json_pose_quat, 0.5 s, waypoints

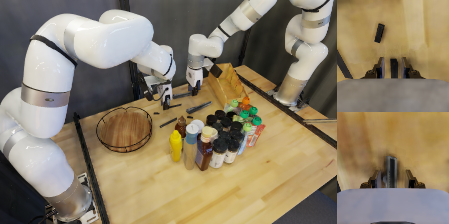R 286 -138 21, 0 0 -100, -99 16 0, 39. L 258 51 24, 0 -1 -100, 98 -21 0, 27. Camera -389 396 690, 62 -35 -70, -49 -87 0
{"right": {"position": [0.286, -0.138, 0.021], "rotation": [0.000, -0.650, 0.760, -0.002], "gripper": 0.039}, "left": {"position": [0.258, 0.051, 0.024], "rotation": [0.002, 0.776, 0.630, -0.002], "gripper": 0.027}}

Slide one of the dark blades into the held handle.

{"right": {"position": [0.288, -0.139, 0.020], "rotation": [0.001, -0.649, 0.761, -0.001], "gripper": 0.040}, "left": {"position": [0.260, 0.052, 0.012], "rotation": [-0.001, 0.775, 0.632, -0.001], "gripper": 0.028}}
